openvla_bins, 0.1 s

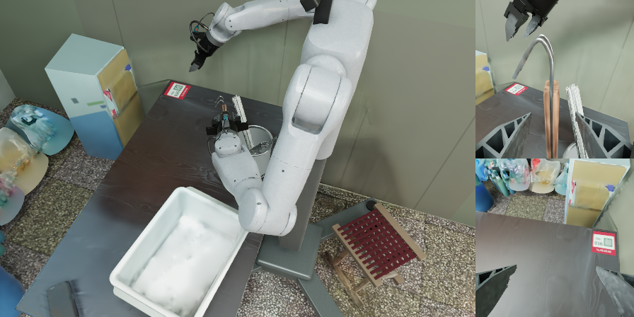R -170 -367 1505, -57 42 71, 19 -77 60, 82. L -40 -147 1384, -8 -56 82, 99 -15 -1, 46. Camera 1327, 0 -61 -79

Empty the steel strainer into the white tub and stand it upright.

128 128 128 128 128 128 254 127 125 132 128 128 128 141
